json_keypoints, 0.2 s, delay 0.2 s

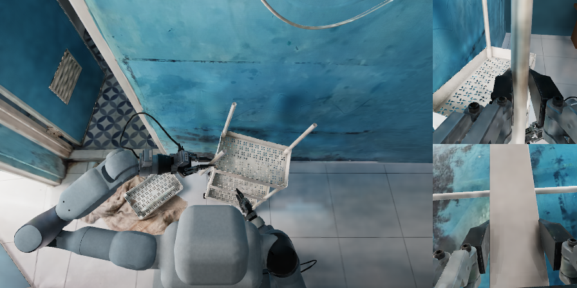R 267 -126 319, 87 50 -1, 6 -9 99, 44. L 284 -1 763, 12 -95 -30, -99 -13 1, 15. Camera 34 -2 1574, 37 -1 -93, 0 -100 1
{"right": {"points": [162.8, -185.8, 320.1, 264.9, -123.3, 286.9, 268.9, -128.8, 350.4]}, "left": {"points": [269.2, 112.3, 798.2, 266.3, -3.7, 762.8, 300.8, 0.8, 762.3]}}

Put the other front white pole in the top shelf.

{"right": {"points": [162.5, -185.9, 320.5, 266.0, -125.4, 308.9, 267.3, -127.1, 328.8]}, "left": {"points": [272.2, 169.8, 785.4, 282.6, 57.4, 743.6, 302.3, 61.0, 743.5]}}
